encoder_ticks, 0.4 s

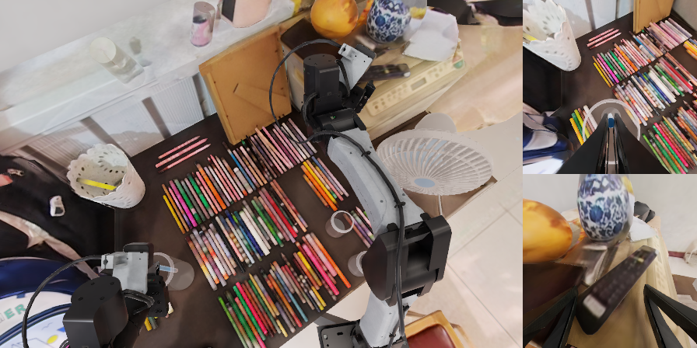R joints 9 118 105 -13 51 23, 572 -276 271, 67 -68 -29, -72 -70 -3, 81. L joints -7 40 50 -57 0 0, 211 205 210, 67 -7 -74, -12 -99 -1, 9. Camera 144 -2 793, 38 -5 -93, -14 -99 0
2146,3395,3242,1896,2628,2309,81,1971,2507,2616,1395,2044,2053,9

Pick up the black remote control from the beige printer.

2144,3414,3243,1895,2612,2307,81,1973,2499,2586,1414,2050,2055,3
